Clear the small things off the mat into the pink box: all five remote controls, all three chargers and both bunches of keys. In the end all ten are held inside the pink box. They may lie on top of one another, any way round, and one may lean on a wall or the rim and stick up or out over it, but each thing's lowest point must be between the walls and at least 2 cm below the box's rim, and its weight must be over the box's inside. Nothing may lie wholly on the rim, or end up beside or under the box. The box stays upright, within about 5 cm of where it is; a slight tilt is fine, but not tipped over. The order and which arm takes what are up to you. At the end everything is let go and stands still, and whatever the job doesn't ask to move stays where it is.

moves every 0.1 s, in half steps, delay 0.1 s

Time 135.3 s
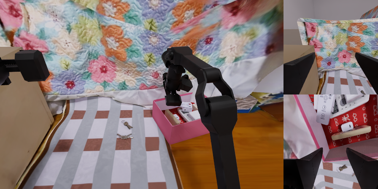C534 R530609399496597523500523403051 L423534342488497599599501512086

R451494470494490502500
R492498494
hold
hold
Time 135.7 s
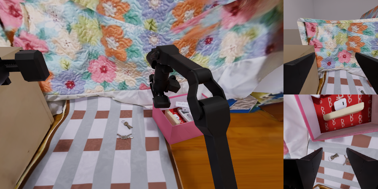C534 R515607391492598518510519402051 L423534342488497599599501512086

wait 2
R476518495498494500500
R417562478490480496500
R354616449480466491500
R326646418477458487500
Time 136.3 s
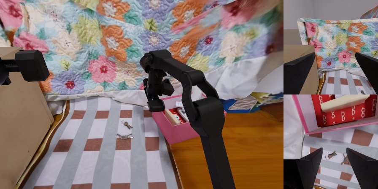C534 R509612390492598516515517402051 L423534342488497599599501512086

R346636407479460487500
R399594427486472489500
R461540468494488496500
R494506496
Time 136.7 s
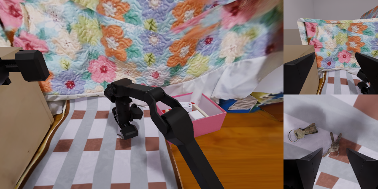C534 R478639372499600499542500409051 L423534342488497599599501512086

R504498504
hold
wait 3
R498508500500496500500
R494520500500490500500
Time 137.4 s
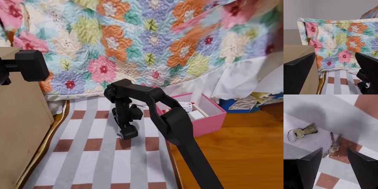C534 R479639372499600499541500409051 L423534342488497599599501512086

R496514500500492500500
R498516500
R498518500
R498516500
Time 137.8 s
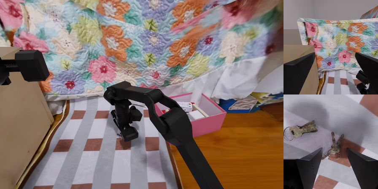C534 R478642372499600499546500411051 L423534342488497599599501512086

R500510500
R500506500
R498504500500500500460
R498502500500500500460
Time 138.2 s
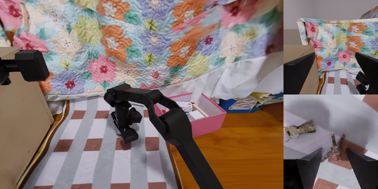C534 R478644372499600500546500411044 L423534342488497599599501512086

R500502500500500500464
R494492500500500502480
R498498498500500500481
R500500500500500500481
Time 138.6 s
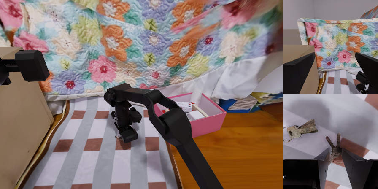C534 R478644372499600499545500411021 L423534342488497599599501512086

R500494498
R500486502
R500478500
R500474500
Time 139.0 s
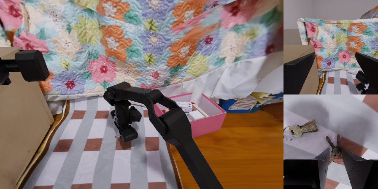C534 R478642372499600499545500411020 L423534342488497599599501512086

R500470500
R500470500
R500482498
R500494500
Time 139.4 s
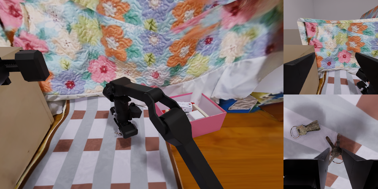C534 R478637372499600499545500411020 L423534342488497599599501512086

hold
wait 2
R523478517504506500490
R584424552514522503490
R656364581524538505490
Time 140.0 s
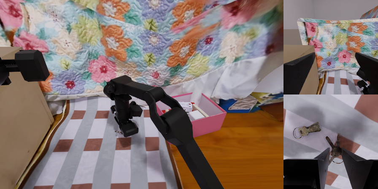C534 R481633374499600501543502410020 L423534342488497599599501512086

R704334582530548505490
R698350549528546501490
R639400518520532499490
R558458503508514498490
